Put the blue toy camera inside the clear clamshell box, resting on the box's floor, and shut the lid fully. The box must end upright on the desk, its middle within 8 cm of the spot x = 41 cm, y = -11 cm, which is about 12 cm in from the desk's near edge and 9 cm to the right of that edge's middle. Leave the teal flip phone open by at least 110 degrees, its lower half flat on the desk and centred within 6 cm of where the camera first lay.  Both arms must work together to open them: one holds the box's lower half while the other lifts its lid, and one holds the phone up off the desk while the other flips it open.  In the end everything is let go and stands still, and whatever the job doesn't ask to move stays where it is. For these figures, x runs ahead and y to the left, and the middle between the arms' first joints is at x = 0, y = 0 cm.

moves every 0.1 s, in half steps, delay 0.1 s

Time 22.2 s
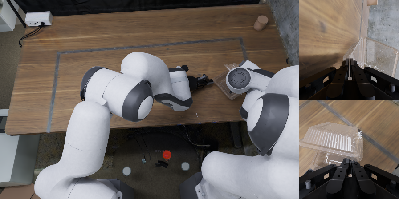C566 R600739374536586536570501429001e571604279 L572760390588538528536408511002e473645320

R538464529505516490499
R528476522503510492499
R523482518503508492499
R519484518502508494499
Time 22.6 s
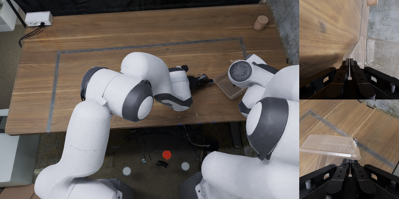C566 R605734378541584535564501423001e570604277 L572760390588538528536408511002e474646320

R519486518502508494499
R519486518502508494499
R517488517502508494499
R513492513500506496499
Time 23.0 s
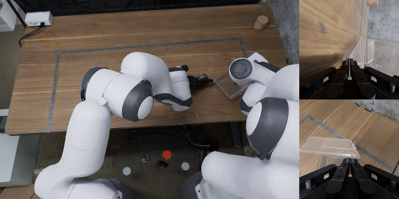C566 R607732379543583535562501422001e570604277 L572760390588538528536408511002e474646320

R509494511500506496499
R505498510
R505498508
R503498510
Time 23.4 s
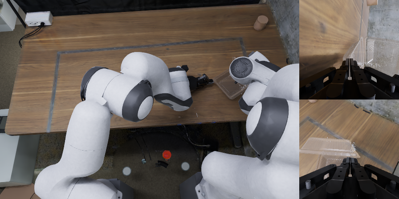C566 R608732379544583535561501421001e570604277 L572760390588538528536408511002e474646320

R503498510
R501498510
R499500508
R500504506
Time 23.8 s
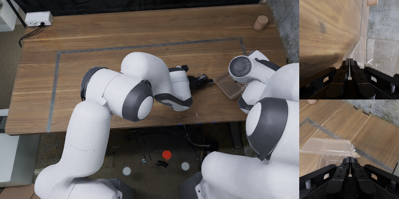C566 R609731380546582534561500421001e570604278 L572760390588538528536408511002e474646320

R500506502
R500506500
R500506500
R500504502
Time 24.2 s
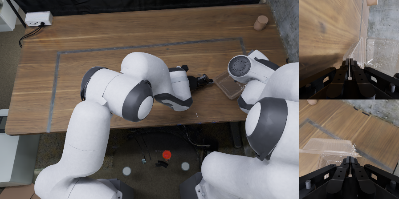C566 R608731380546582534560499420001e570604278 L572760390588538528536408511002e474646320

hold
hold
hold
hold
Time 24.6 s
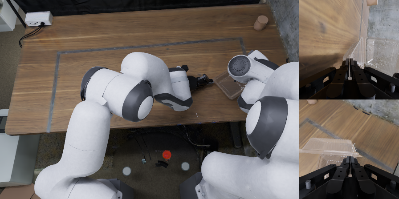C566 R608731381546582534560500420001e570604278 L572760390588538528536408511002e474646320

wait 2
R489476489498500506499
R477450482497500512499
R483424489490500523499
R491398491489498531499
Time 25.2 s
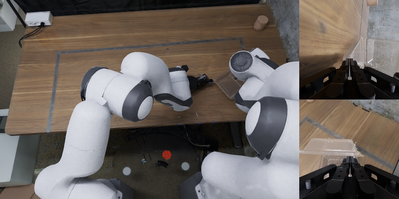C566 R607729382541586530558501418001e570604276 L572760390588538528536408511002e474646320

R499410488492496525499
R520424500489498531499 L500500500500500498514
R539440519487498537499 L500500500500500498514
R557456539485500541499 L488498497500500498514
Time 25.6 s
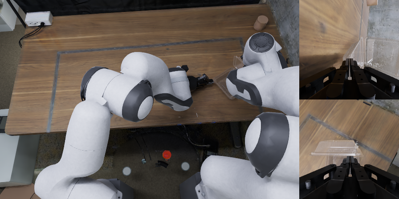C566 R608719382525594523555506417001e569603271 L572760390588538528536407511013e473646321

R570466556484500543499 L476498494
R560482553487498531499 L474498494
R557504561488498529499 L463478489
R553520563485500531499 L455456484
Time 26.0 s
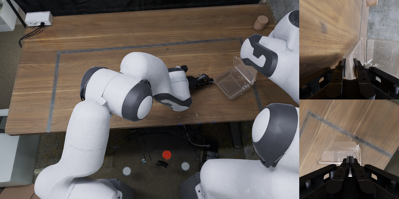C566 R616714388506598516552511415001e573605277 L571761391588537528535407511016e472645320

R541540560486498529499 L448428480508512505500
R540554555488498523499 L442404473517524509500
R533550543493498515499 L446408471517526509500
R527560538495498516499 L438418475521532512540
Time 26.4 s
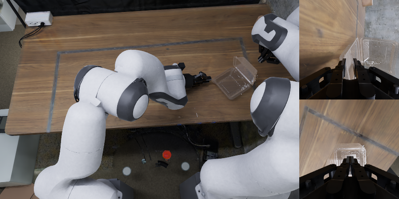C566 R618720394492599510549512414001e576608290 L567754391589537526537407505016e470641319

R525566534495498518499 L432434478523536514540
R526544524497498512499 L431454486525542516540
R529522516500498506499 L432468492525542516540
R523500510 L436480497525542516540
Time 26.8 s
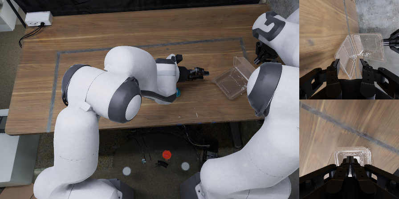C566 R619730398485599505547512413001e578612301 L560745391591539516541410484046e465633315

R516486505504496502499 L440486501525542516533
R514480503506496502499 L441490507527544516521
R514480501506496502499 L441490515531544517509
R514484497 L440490519531544517500
